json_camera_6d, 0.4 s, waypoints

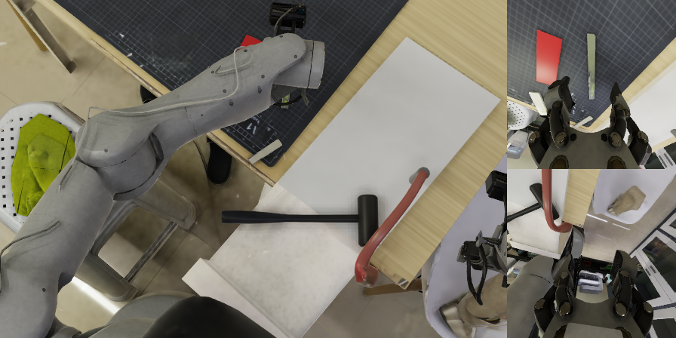R 363 148 959, 0 22 98, 96 28 -7, 69. L 72 -196 1229, 4 -10 99, 99 10 -3, 68. Camera 1218, 0 -21 -98
{"right": {"position": [0.363, 0.148, 0.959], "rotation": [0.289, -0.935, 0.207, 0.957, 0.281, -0.067], "gripper": 0.069}, "left": {"position": [0.072, -0.196, 1.229], "rotation": [0.098, -0.990, -0.100, 0.994, 0.102, -0.026], "gripper": 0.068}}

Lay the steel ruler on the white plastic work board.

{"right": {"position": [0.363, 0.148, 0.959], "rotation": [0.288, -0.935, 0.207, 0.958, 0.280, -0.067], "gripper": 0.070}, "left": {"position": [0.074, -0.189, 1.267], "rotation": [0.113, -0.988, -0.101, 0.993, 0.116, -0.029], "gripper": 0.069}}
